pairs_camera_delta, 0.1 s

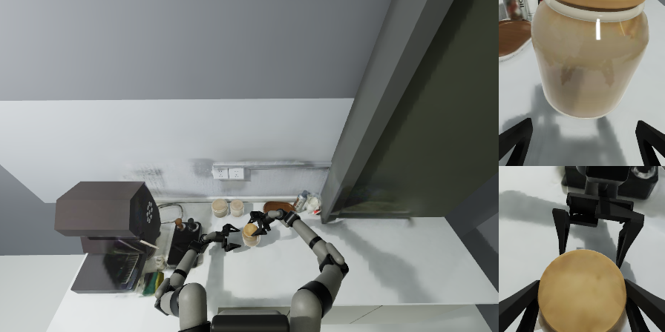R 11 332 1163, -76 58 30, -27 -70 67, 68. L -60 403 1229, 95 15 27, 9 70 -71, 89. Camera 1227, 0 -70 -72

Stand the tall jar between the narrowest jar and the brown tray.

R: position x=+3 y=+4 z=+1 rotation rx=-0.5 ry=+8.4 rz=+8.6 grip=-16 | L: position x=+0 y=-16 z=-11 rotation rx=+1.1 ry=+7.8 rz=-1.3 grip=+1
